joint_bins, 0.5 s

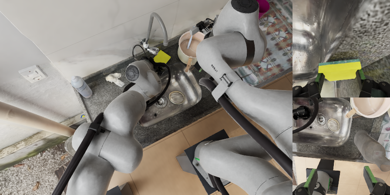R joints -15 -35 -2 -145 -1 110 -24, 348 -409 323, -1 0 -100, 17 -98 0, 91. L joints -46 58 -6 -82 -52 174 -107, 563 -304 16, 29 -55 -79, 91 40 6, 65. Camera 124 -13 1104, 25 -13 -96, -45 -89 0

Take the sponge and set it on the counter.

128 128 128 128 128 128 128 255 131 107 123 104 124 132 132 71
